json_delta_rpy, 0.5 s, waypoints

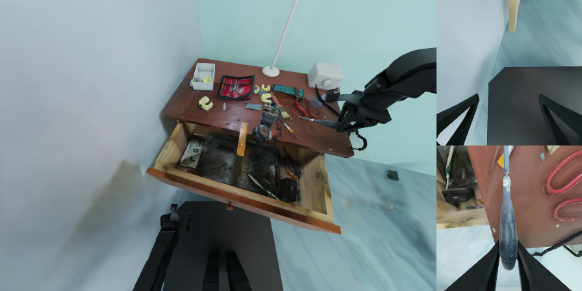R 464 -374 73, -3 0 -100, 92 -39 -3, 26. L 221 224 -363, 50 0 -86, -1 -100 -1, 99. Base. Camera 219 24 382, 50 0 -87, -1 -100 0

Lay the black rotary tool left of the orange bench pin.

{"right": {"position": {"x": 15.4, "y": 60.2, "z": 60.9}, "rotation": {"roll": 1.0, "pitch": -0.4, "yaw": 33.1}, "grip": 0.15}, "left": {"rotation": {"roll": 0.0, "pitch": 0.0, "yaw": -0.1}}}
